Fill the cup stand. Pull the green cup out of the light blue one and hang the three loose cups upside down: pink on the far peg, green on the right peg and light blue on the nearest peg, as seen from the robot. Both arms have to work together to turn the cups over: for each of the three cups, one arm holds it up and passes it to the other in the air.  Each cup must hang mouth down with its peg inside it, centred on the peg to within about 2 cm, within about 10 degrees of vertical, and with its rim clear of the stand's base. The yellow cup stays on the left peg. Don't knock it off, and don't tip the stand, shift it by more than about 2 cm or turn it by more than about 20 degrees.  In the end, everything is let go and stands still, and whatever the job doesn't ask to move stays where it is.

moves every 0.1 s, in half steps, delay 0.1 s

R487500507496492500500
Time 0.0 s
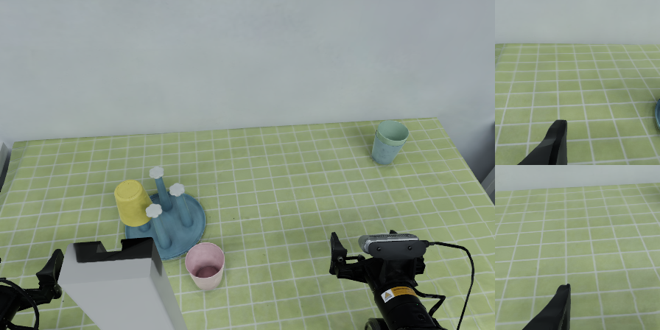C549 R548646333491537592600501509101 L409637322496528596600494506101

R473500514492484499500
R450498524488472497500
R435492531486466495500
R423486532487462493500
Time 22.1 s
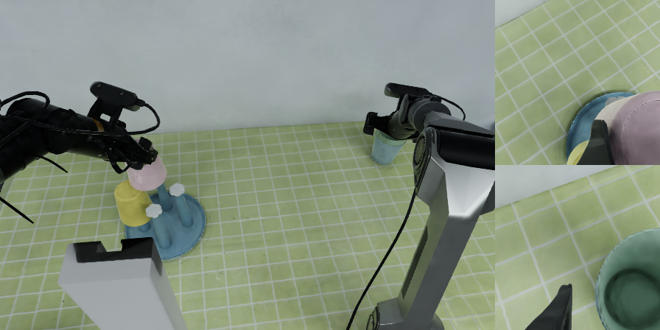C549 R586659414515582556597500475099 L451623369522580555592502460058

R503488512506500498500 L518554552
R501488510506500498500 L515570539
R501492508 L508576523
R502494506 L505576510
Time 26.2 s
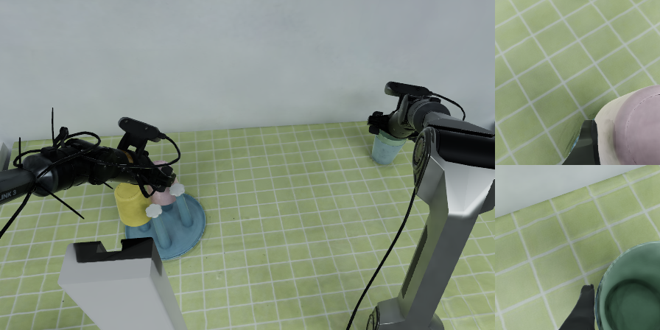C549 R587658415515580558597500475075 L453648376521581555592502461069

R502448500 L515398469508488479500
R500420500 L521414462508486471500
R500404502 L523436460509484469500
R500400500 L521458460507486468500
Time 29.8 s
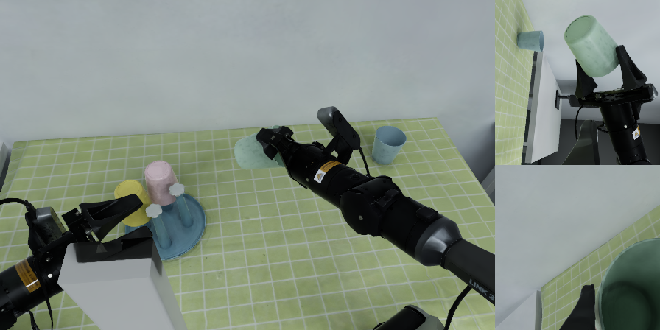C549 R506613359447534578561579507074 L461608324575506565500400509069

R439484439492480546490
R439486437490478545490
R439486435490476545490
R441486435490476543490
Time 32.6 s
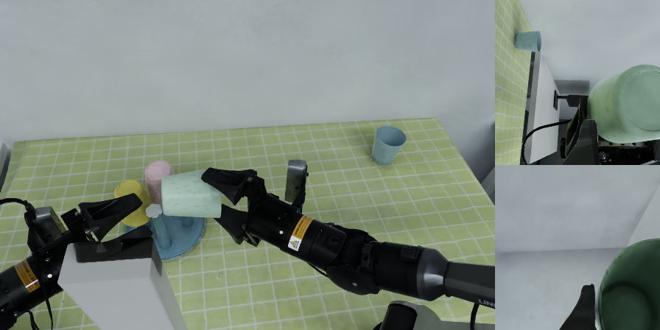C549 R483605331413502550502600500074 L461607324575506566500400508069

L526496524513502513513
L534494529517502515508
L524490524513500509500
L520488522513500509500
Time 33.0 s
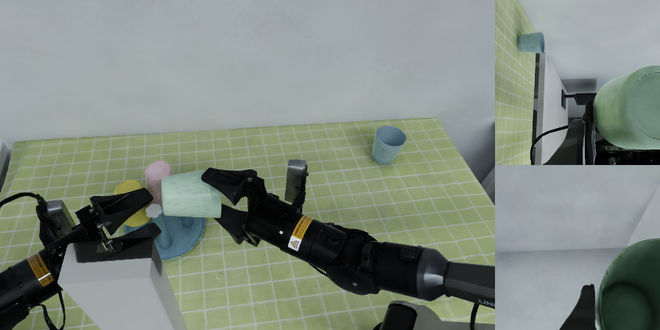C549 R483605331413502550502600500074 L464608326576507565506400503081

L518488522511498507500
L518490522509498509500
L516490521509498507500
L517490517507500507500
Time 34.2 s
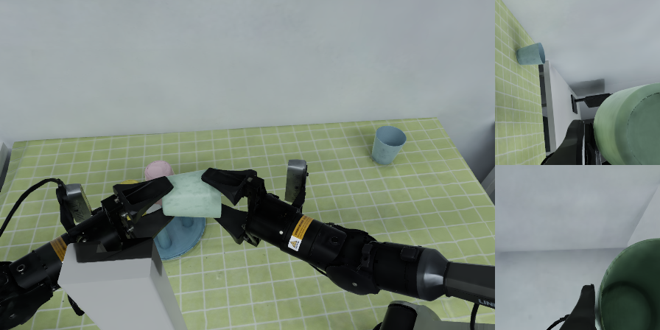C549 R483605331413502550502600500074 L470606331576506565514401493082

L502494506
L502498504
hold
hold
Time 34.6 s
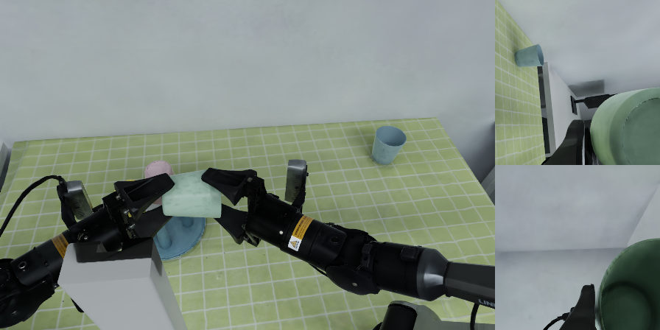C549 R483605331413502550502600500074 L470606332575506565515401492082

hold
L500500500500500500463
L500500500500500500463
L500500500500500500477
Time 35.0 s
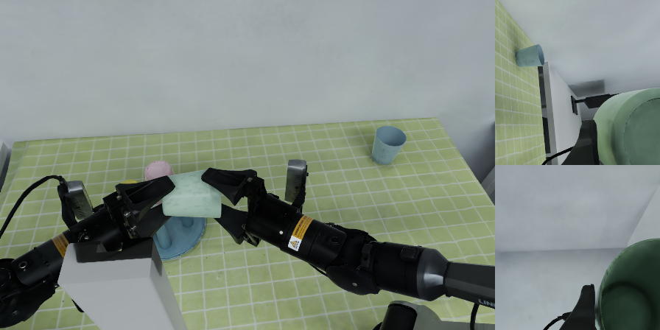C549 R483605331413502550503600500074 L470606332575506565515401492064

L500500500500500500487
L500500500500500500487
L500500500500500500487
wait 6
R500500500500500500527
R500500500500500500527
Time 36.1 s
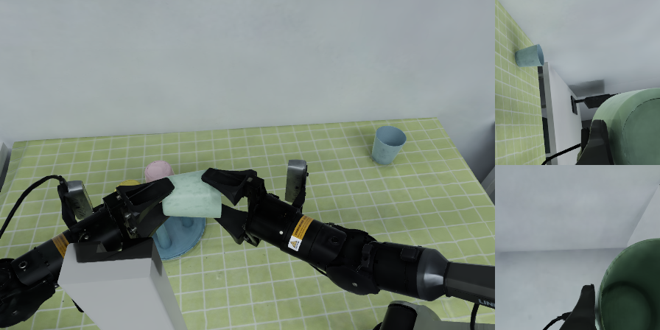C549 R483605331413502550503600500078 L470606332575506565515401492059

R500500500500500500518
hold
hold
hold
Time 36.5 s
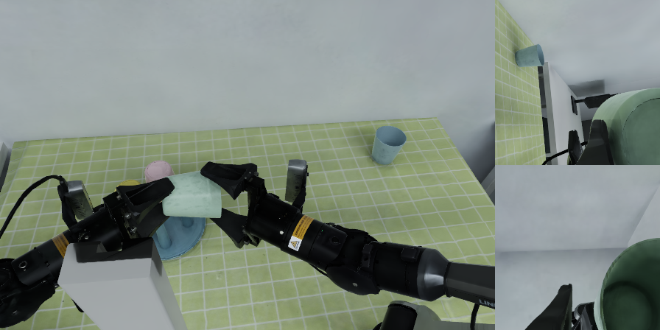C549 R483605331413502550502600500099 L470606332575506565515401492059

hold
R514502499502502496500
R530504498505506492500
R555510494509510483500
R573516496512512475500
R579526510513518465500 L498502504501498508490
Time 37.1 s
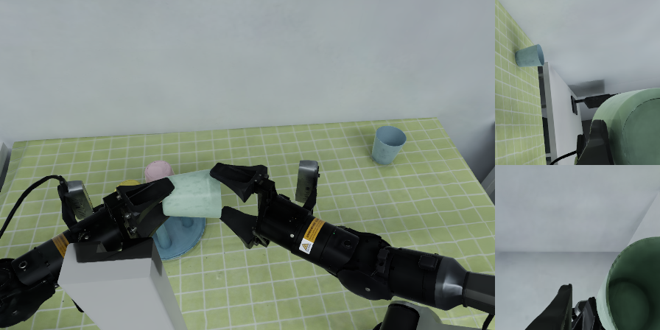C549 R489604330415502552505600504099 L470606332575506565515401492059

R574534526513522459500 L493506507505498518490
R567542540516524453500 L491512511508498531490
R560542549516524453500 L487518517507496541490
R558540555514524453500 L485520517510498549490
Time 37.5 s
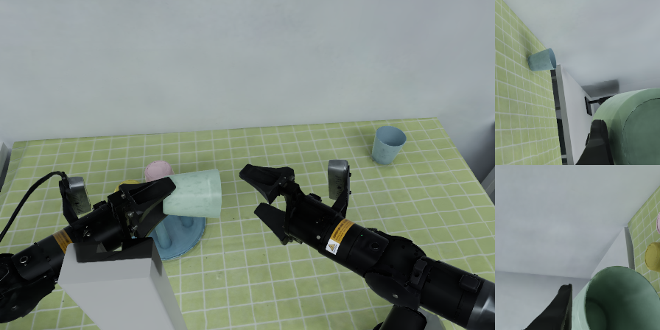C549 R500609334423514563525596509099 L470607333574513566525404490059

R555536559512524453500 L483520517510498551490
R555534563510522451500 L480520518510500551490
R555536567508522450500 L481520516510502551490
R557538567506520450500 L482520519508504553490
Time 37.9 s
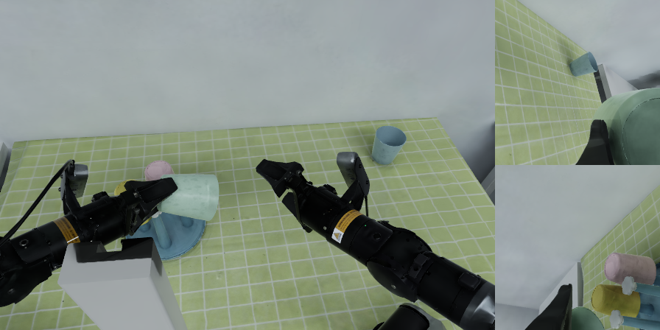C549 R508615343438526574548587510099 L468610336568528568550414485059

R557538567504518452500 L482522519508506553490
R557536567500516454500 L482522519506508553490
R559536567498516456500 L480526518504510552490
R561534567495514457500 L480526518502512552490
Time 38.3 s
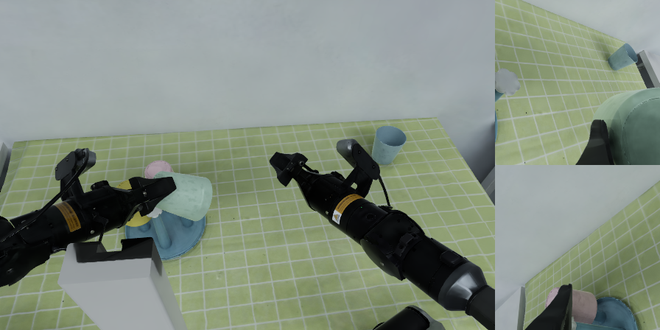C549 R517622353454538580568573505099 L466612339561543567571433479059

R561534567495512459500 L481526516500514552490
R563532567493510461500 L483524517500516550490
R563532565491510463500 L481524516498516550490
R565532563489510467500 L481524516496518548490
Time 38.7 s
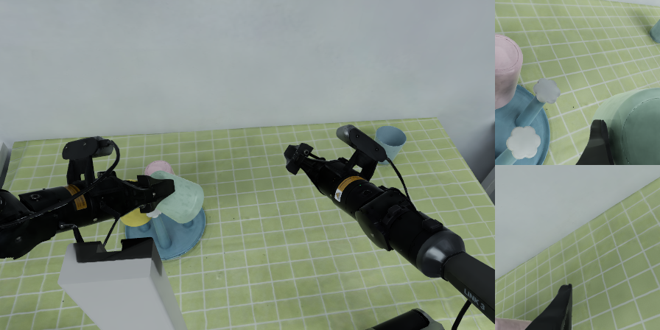C549 R526628364470548582583556497099 L463616343551558563585455472059

R565532561486510469500 L479524514496518548490
R567530562486508471500 L479524514496522548490
R567530562486508473500 L479524514494522548490
R569530560486506475500 L477524514492524546490
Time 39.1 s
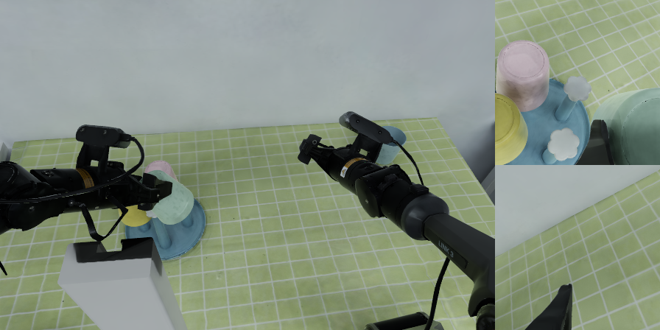C549 R536634374484558580591541489099 L461619345542571557590477463059

R570528558486506477500 L477522514490524543490
R570528556486506479500 L479520510491522535490
R570528554484506481500 L481516507492518527490
R572528554484506481500 L488510501495510518490
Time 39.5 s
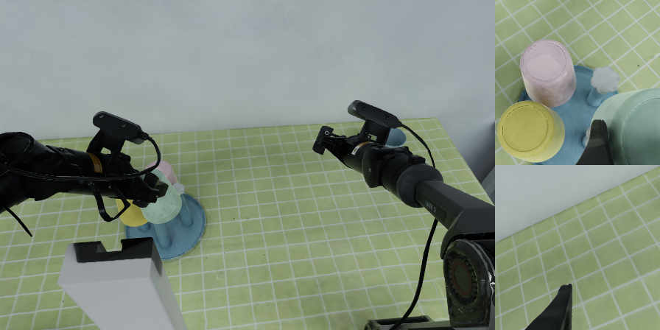C549 R547638384494564576595528483099 L458623348532580550587496451059

R572528552484506481500 L494506498495504508490
R574528550483504483500 L496504496
R576526548483502483500 L496502496
R579526546483502483500 L496502496
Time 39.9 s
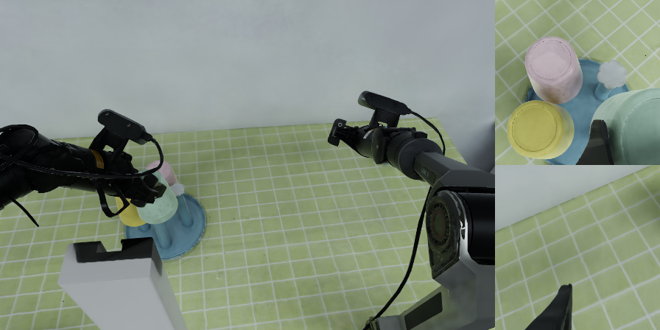C549 R558643393503570571596517479099 L458623349530582548586499448059

R577526546483504487500 L496502496
R577524544485504489500 L498502496
R571522538485502489500
R556518527489500491500
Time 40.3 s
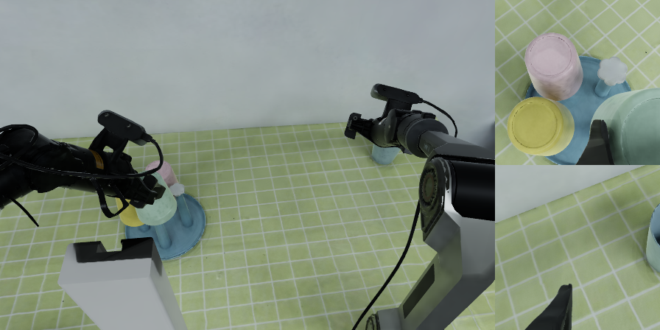C549 R570646400510575566597509476099 L457624348529583547586499448059

R546516522489502493500
R541514517490502495500
R537514515492502495500
R535512513492500495500
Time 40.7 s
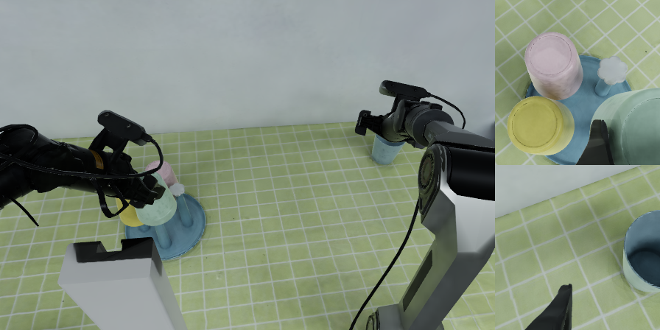C549 R577648404512577562597504475099 L457624348529583547586499448059

R529510510492500495500
R525510510494500498500
R523510508494502498500
R522510506494502498500
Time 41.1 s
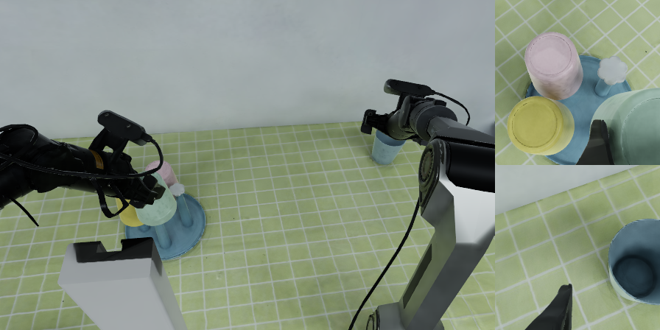C549 R581649406514578561597502476099 L457624348529583547586499448059

R522508506494502498500
R520508506
R516506503
R512506501
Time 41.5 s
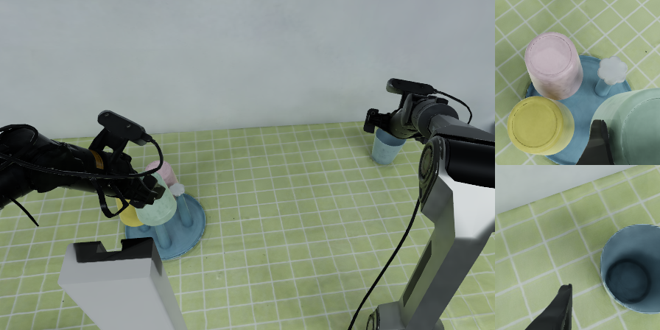C549 R583650407515579560597501475099 L457624348529583547586499448059

R508506499
R508506499
R508506499
R508506499
R508504499
R504502498
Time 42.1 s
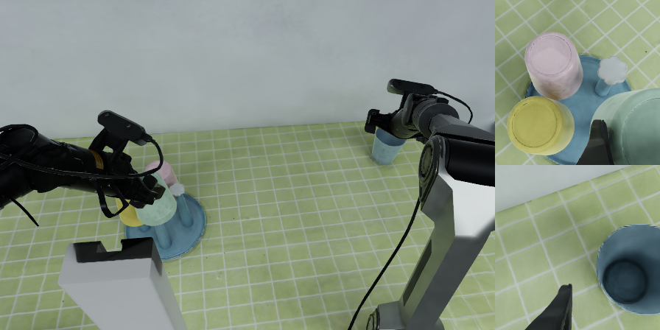C549 R584651407515579559597500475099 L457624348529583547586499448059

hold
hold
hold
R505520514 L509500515
